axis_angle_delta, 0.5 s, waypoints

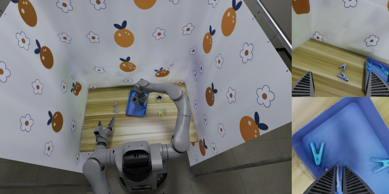R 523 -37 38, 1 1 -100, 73 69 2, 12. L 345 253 153, 92 -3 -40, 11 -95 31, 119. Camera -146 -44 1385, 48 -3 -88, -8 -100 -1

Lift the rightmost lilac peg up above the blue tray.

right position: -0.5 -0.4 -1.9; rotation: -0.09 0.32 0.94 1.1; gripper: 1.3
